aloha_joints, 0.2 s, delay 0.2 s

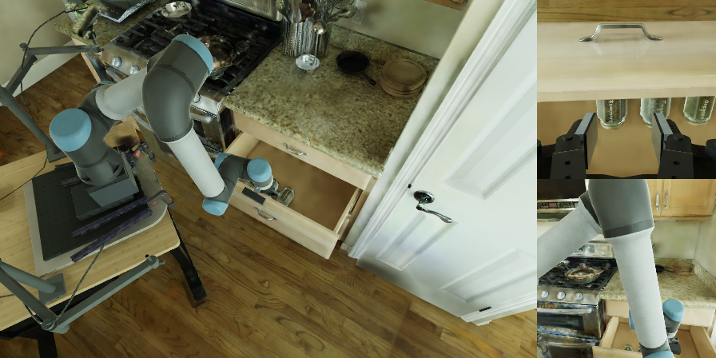R joints -225 -34 111 -167 -74 105, 523 -243 -115, 19 19 -96, -51 86 7, 38. Camera 230 -829 1017, 24 48 -84, 88 -47 -1
[-3.930, -0.588, 1.933, -2.913, -1.297, 1.826, 0.45]

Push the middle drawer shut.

[-4.066, -0.394, 1.971, -3.192, -1.227, 1.702, 0.45]
